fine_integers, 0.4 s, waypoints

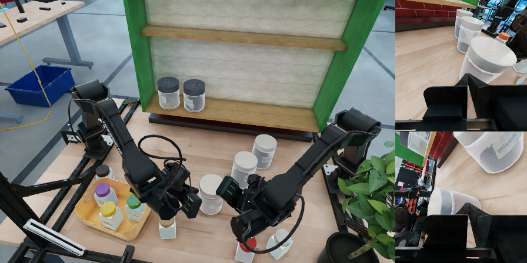R -155 -65 70, 57 59 -56, -1 -68 -73, 0. L -154 37 69, 52 -66 -54, -68 -71 20, 0. Camera -593 -34 717, 74 11 -66, 16 -99 1
-15487,-6530,7019,-22393,3132,-6997,0,-15393,3718,6916,22545,-7736,10917,0

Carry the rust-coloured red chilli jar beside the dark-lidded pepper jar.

-15298,-6244,8422,-22198,3343,-6903,0,-15306,3447,8306,22553,-7548,10875,0
